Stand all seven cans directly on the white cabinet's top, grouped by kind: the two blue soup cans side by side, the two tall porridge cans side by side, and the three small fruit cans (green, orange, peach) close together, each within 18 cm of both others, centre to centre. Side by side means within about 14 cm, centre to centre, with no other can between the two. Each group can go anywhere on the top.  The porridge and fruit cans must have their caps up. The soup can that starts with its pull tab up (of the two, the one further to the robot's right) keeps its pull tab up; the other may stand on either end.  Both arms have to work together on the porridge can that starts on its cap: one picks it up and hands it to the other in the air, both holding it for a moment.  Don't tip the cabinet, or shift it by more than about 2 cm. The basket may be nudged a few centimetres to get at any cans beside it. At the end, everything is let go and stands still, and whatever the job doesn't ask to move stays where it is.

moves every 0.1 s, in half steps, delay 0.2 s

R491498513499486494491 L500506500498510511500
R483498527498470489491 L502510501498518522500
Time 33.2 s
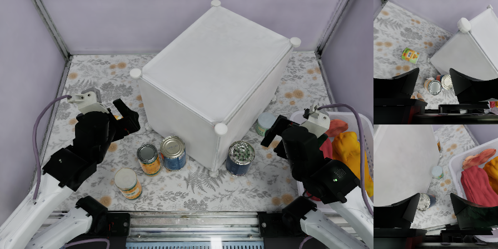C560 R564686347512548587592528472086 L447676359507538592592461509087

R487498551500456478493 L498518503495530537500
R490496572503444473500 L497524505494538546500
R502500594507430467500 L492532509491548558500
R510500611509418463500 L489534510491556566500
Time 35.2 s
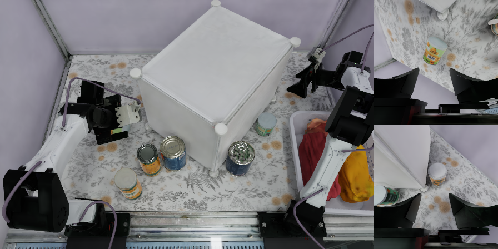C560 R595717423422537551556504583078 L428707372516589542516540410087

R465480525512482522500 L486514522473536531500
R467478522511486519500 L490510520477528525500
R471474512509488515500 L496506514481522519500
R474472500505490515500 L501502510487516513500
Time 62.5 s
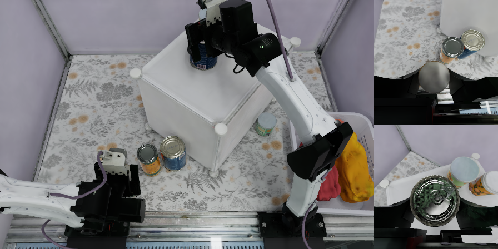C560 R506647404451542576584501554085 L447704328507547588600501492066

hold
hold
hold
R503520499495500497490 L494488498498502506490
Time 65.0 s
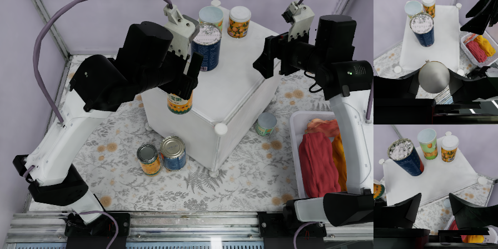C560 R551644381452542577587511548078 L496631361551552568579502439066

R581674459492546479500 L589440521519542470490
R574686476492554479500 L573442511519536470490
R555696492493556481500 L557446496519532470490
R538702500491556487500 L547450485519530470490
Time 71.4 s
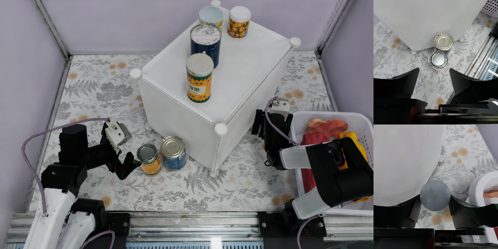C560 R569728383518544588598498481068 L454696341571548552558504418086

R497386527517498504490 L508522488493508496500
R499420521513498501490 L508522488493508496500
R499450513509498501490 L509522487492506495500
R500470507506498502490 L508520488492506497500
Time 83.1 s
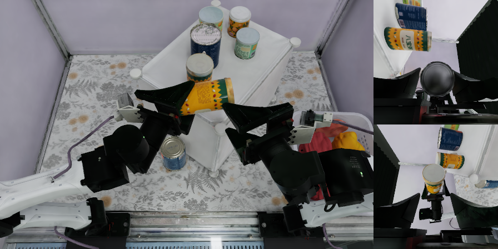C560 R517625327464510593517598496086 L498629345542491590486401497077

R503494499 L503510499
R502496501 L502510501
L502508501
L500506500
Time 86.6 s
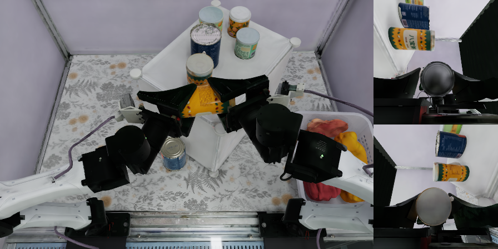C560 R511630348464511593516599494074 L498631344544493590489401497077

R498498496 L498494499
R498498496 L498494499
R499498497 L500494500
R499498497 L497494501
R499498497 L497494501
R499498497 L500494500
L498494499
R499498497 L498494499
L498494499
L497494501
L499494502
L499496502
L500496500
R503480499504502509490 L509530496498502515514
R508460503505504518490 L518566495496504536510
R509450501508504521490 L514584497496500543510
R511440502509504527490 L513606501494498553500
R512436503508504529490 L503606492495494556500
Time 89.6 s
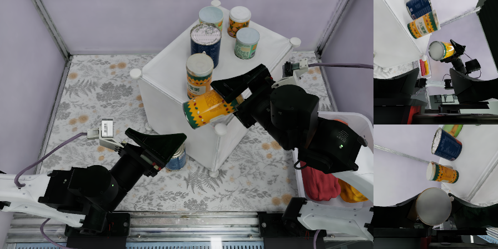C560 R515632348456523587546589501074 L489640321557499582529407478087

R539436546546458435490 L464756527528536660500
R534432562551460435490 L456760529525542654500
R531430574557460437490 L447758528524546645500
R522430592560462439490 L443740530521546627500
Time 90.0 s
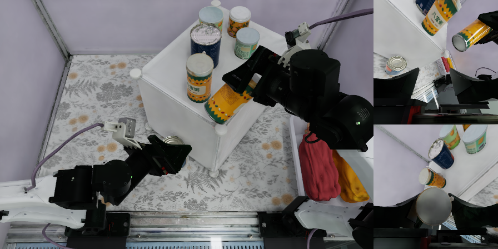C560 R525629356452534581577561519074 L488661328558516580568437463087

R516432605563464443490 L446712529517546608500
R502434615565470454490 L451676525515542588500
R491432622565474461490 L454654523512538574500
R478434609563480476490 L460638515510532563500
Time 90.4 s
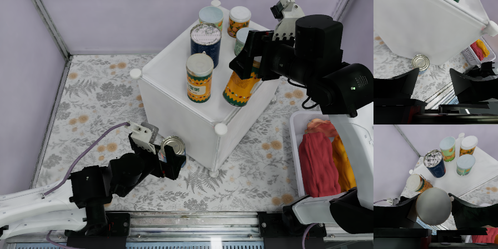C560 R530628369450539578587529541074 L483685336557532576582473450087

R468426598562484488490 L461630513506526558500
R470430573558490499490 L465612506502520549500
R473440554551492506490 L468600506498514544500
R482456539540496509490 L472594496493512541500
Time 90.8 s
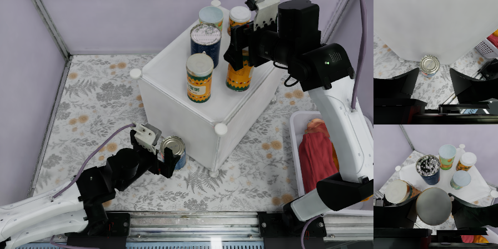C560 R527633383449540576584506554074 L479694342558531575581488442087

R491460525535498513490 L471594489490510541500
R498446515535500515490 L473598483486510544500
R501434510536502518490 L470604481483508546500
R501450506526500514490 L470606481483508546500
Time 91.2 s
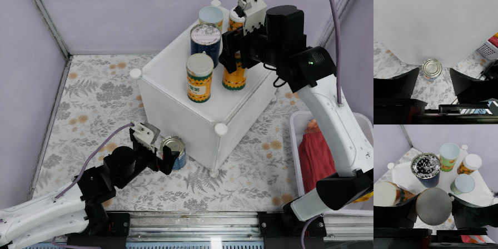C560 R525640387448541575582501557074 L479693345560525576580490440087

R498472506517500511490 L470606481483508546500
R500488504510500506490 L470600481482506543500
R499504502502500504490 L470584483484504537500
R499502502502500504514 L472564484486502529500
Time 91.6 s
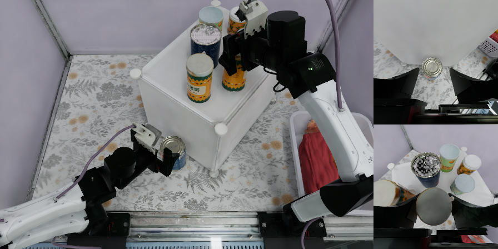C560 R525641387448538576582500557074 L479696344560528575579494439087

R499500502502500504514 L475548487489500521500
R499500502504500505513 L480536487489500517500
R501496503504500505500 L485522490491498511500
R501494503504500505500 L490514494494498506500
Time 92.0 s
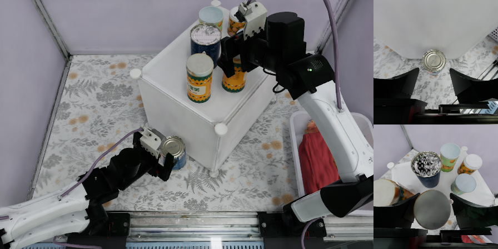C560 R525641387447539576582500557085 L477703343558538572578500437087

R502488504506500506500 L495504497
R502488504506502506500
R502488504506502506500 L502494501
R503488507504502505500 L503494502
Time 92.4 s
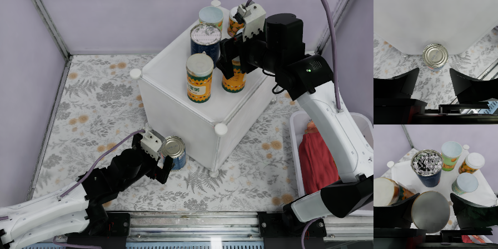C560 R524642386447539575582500558086 L475706342556543571578502437087

R503492507 L503492502
R502496504 L503492502
L503492502
L503494502
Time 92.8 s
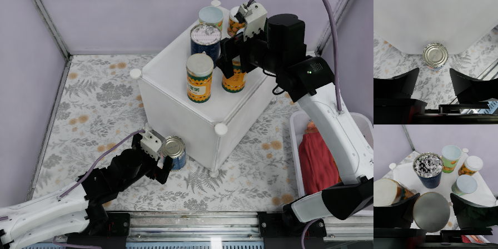C560 R524641386446536576581500558086 L475706342556544571578502437087

L502494504
L502494504
L502494504
L503494502
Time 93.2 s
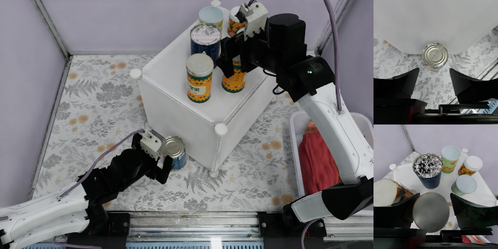C560 R524641387446536576582501558086 L475706342556543571578501438087

L503494502
L503494502
L501496503
L501496503
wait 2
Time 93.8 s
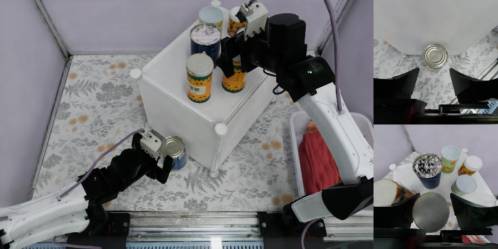C560 R524641387446536576582501558086 L475706342556543571578501438087

hold
R505502484497500498500 L513492509503502495500
R512502470495498497500 L528486520506504490500
R524496447492496497500 L539496532509504489500
R537486424494494498500 L544508540508504491500
R555474407496496500500 L544524540506504494500
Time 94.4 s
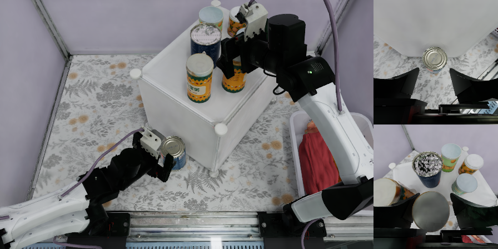C560 R525642386446538575582502558086 L477705344557540572579500438087

R566470397 L540530537505506496500
R561474401 L533532533504506498500
R552480410496498495500 L531530529504506498500
R537484424497496493500 L525532523501506498500
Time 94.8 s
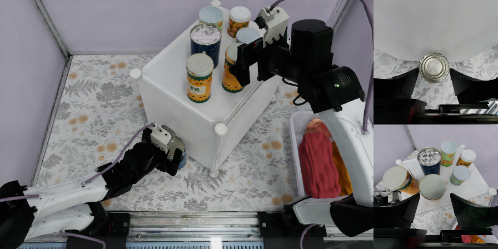C560 R533635374446536576582503557086 L482711350555541573579500439087

R529486436499496494500 L520534520500506500500
R522488450 L515526517500504500500
R519488462500498496500 L512518510500504500500
R511496476 L508506505
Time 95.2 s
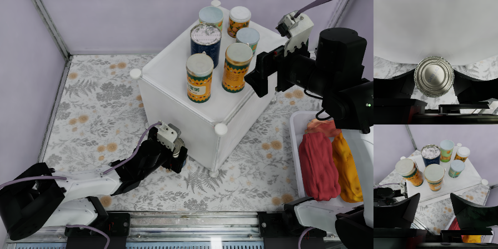C560 R539630364446535576582503557086 L485717354555543572580501439087

R504504486 L507500504
R501508491 L504496500503506499460
R500506496 L503498499502504501460
R500506496 L501498498502504501460
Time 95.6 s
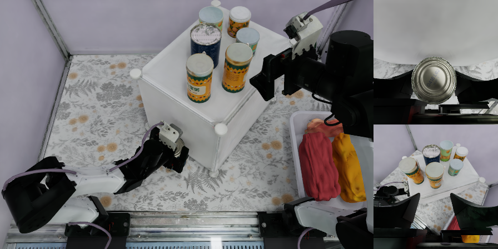C560 R542628360446535577583503556086 L486720355554543572580501439087

R500504496 L499496497499504502460
R499504497 L495498492498504503460
R499502497 L493502488497504505490
L491492487496504507490
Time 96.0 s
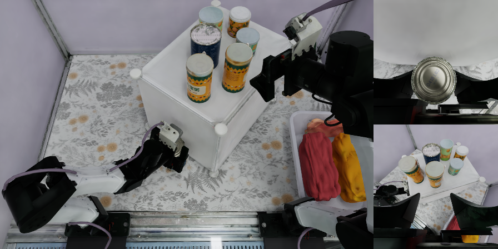C560 R542629360446536576582502557086 L486719355555543572579501439084

L489484488496504507490
L494466491497504505490
L499450497500504500490
L508436505505502496490
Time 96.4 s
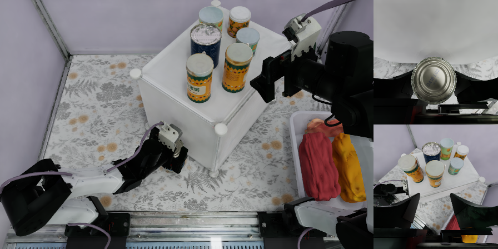C560 R542629359446536576582501557086 L485719354554546570579501439084

L517424511511502490490
L521424516514502485490
L524424518516502482490
L526426519517502480490
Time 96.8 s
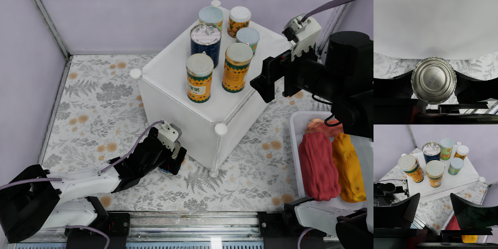C560 R542629359446536576582501557086 L483719352552552568579502438084

L528426520519502481490
L529426521519502481490
L529424521520502480490
L529428521517502480490
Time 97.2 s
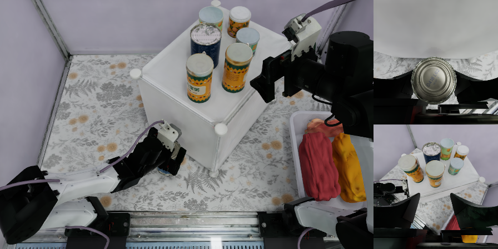C560 R542629359446536576582501557086 L482719352551554567579503438084

L524444515515502484490
L517468511509502489490
L508488505505502496490
hold
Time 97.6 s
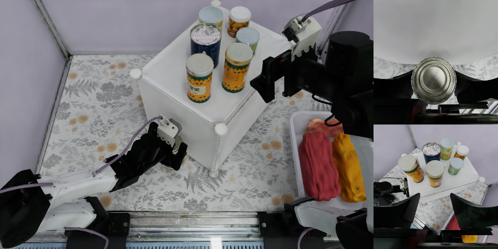C560 R542629359446536576582501557086 L485711354555546570578502438084

hold
hold
L493504493494500506490
L483504486490500512490
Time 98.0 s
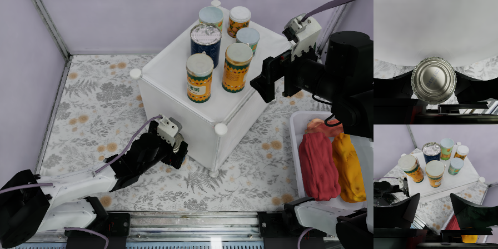C560 R542629359446536576582501557086 L486709355556543571578502438084

L467484477486500517490
L455466467485500519490
L443436463484500521490
L431422463482500521490
L425404469479498525490
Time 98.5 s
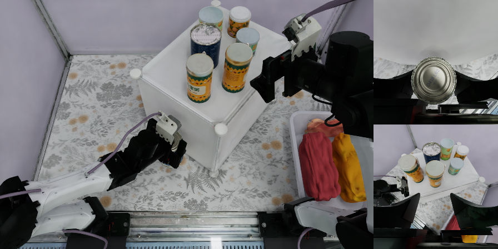C560 R542629359446536576582501557086 L484706353555546570578502437084

L421398471478498527490
L423394475476500527490
L429396478475502529490
L435398490473502528490
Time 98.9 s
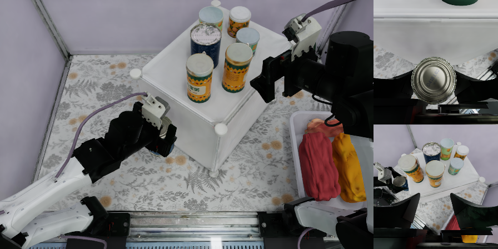C560 R542629359446536576582501557086 L477679353553546571579503439084

L451406499471502527490
L469408523475504520490
L484406540479504515490
L507414571485506505490
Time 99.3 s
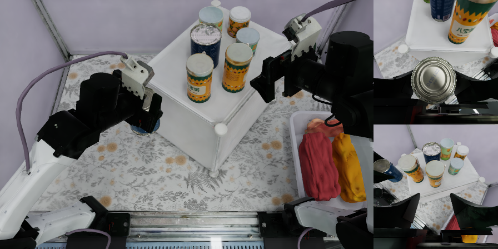C560 R542629359446536576582501557086 L470654356550547573581506441084

L527422595492506497490
L545458612493508493490
L557488619493510493490
L563518606493510493490
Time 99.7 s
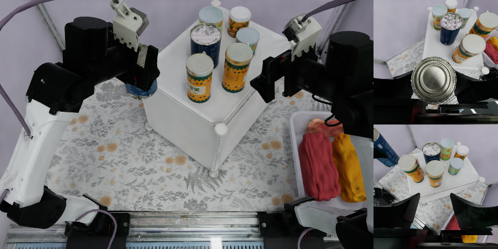C560 R542629359446536576582501557086 L471629372549543576582506443084

L566528594496510491490
L563534564499510490490
L564526545502510489490
L554528523502510489490
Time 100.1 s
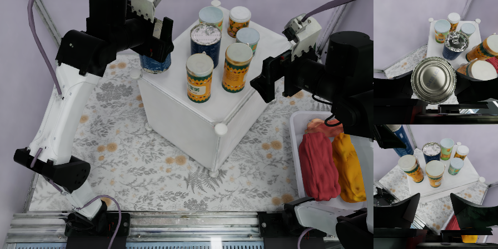C560 R542629359446536576582501557086 L478629389551543574581504442084

L548548510497508493490
L535568501490506496490
L515566491489504498490
L502542482493502496490
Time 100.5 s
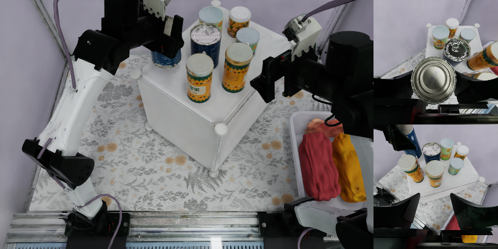C560 R542629359446536576582501557086 L485634397554540574579504439084

L496518476499502494490
L497494475502502494490
L497494475
L501496479
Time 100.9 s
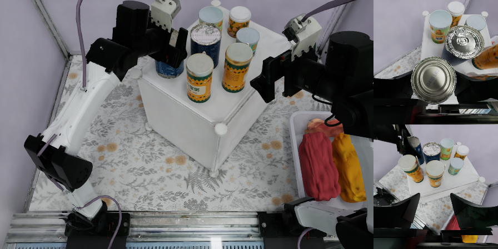C560 R542629359446536576582501557086 L486644397554544572579502439084

L501498479
L501500479
L500498481
L500498481
L501498484
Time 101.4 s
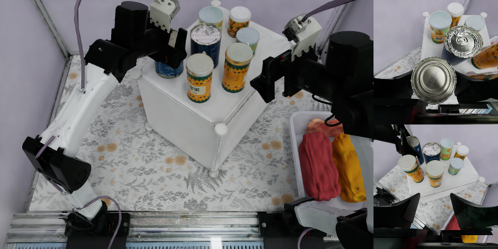C560 R542629359446536576582501557086 L486644397554544572579503439084

L501498487
L503502492
L504506498
L502510501
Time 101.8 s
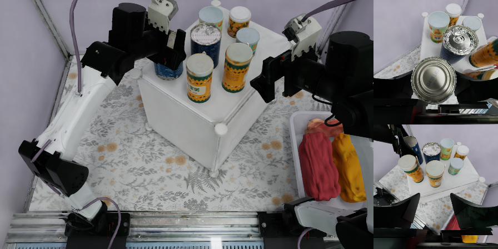C560 R542629359446536576582501557086 L486642395555543572579501439084

L501510503
L501508503
L501504503
L501504503
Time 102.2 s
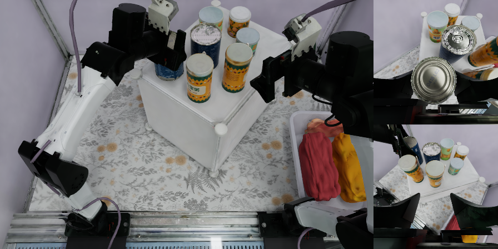C560 R542629359446536576582501557086 L486643394556543571579501438084

L499522502493498503490
L497540498488498507490
L493562493481498511490
L489580488476498515490
L489572488477498514514
L490570486477498514500
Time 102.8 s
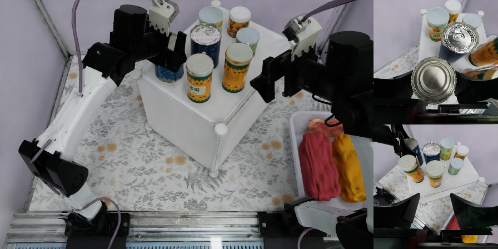C560 R542629359446536576582501557086 L486644394555544570579500438084

L488568485477498514500
L487572483476498515500
L478574472473500516500
L470576462469500518500
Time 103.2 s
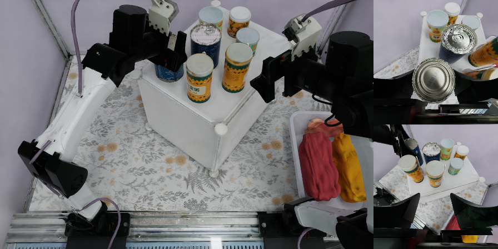C560 R542629359446536576582501557086 L486644394556543571579500438086

L456568443467500519500
L443562426467500519500
L430546408468500517500
L421534400470500517500
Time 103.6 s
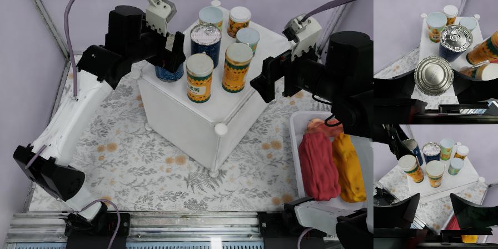C560 R542629359446536576582501557086 L485641391556541572578501438086

L424528404473500513500
L431536415474498514500
L444550431473498516500
L454560445471498515500
